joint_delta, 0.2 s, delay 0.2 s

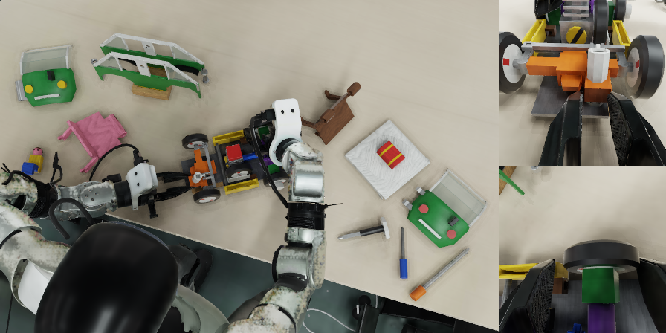R joints -57 -16 13 31 27 57 28, 396 -17 34, 45 63 -63, 57 -75 -34, 60. L joints -45 72 -101 -4 -54 -45 5, 244 79 30, 58 -77 -26, -80 -60 0, 19. Camera 55 -128 928, 28 11 -95, 36 -93 0

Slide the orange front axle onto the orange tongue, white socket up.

R500497502498499499495499 L500500500500500500500481
